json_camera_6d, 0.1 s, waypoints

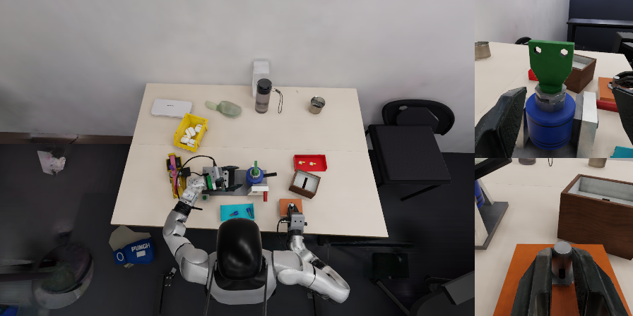R 232 204 996, 2 -81 59, 100 -1 -5, 16. L 6 74 951, 98 -19 6, 20 88 -42, 70. Camera 1058, -2 -41 -91
{"right": {"position": [0.232, 0.204, 0.996], "rotation": [-0.049, -0.591, -0.805, 0.999, -0.010, -0.053], "gripper": 0.016}, "left": {"position": [0.006, 0.074, 0.951], "rotation": [-0.025, -0.428, -0.903, 0.196, 0.884, -0.424], "gripper": 0.070}}

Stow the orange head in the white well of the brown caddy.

{"right": {"position": [0.233, 0.168, 0.939], "rotation": [0.006, -0.575, -0.818, 0.992, 0.105, -0.066], "gripper": 0.000}, "left": {"position": [0.006, 0.074, 0.951], "rotation": [-0.020, -0.428, -0.904, 0.192, 0.885, -0.424], "gripper": 0.070}}
